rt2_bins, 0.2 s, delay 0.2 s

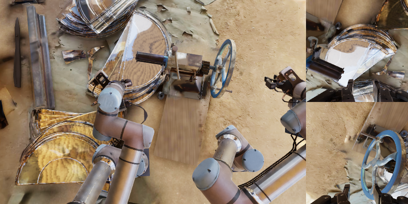R 384 -363 647, 55 15 -82, -15 99 8, 44. L 393 354 628, 47 2 -88, -22 97 -10, 38. Camera 105 221 1608, 19 -3 -98, -4 -100 2

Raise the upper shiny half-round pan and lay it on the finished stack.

0 128 128 100 142 114 147 126 138 121 85 114 134 164 176
